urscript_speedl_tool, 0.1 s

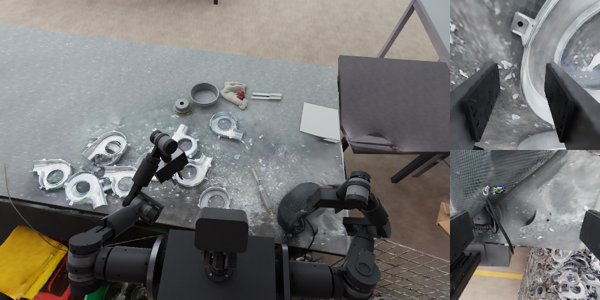R 431 1049 361, -2 100 1, 100 2 -5, 86. L -201 1181 545, 15 98 -15, 73 -1 68, 34. Camera 1216, 2 86 52, 100 -2 0

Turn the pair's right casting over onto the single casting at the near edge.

speedl(in_tool([0.000, 0.000, 0.000, 0.00, 0.00, 0.00]), a=5) # right
rq_move(0) # right
speedl(in_tool([0.007, -0.003, 0.027, 0.00, 0.00, 0.00]), a=5) # left
rq_move(154) # left
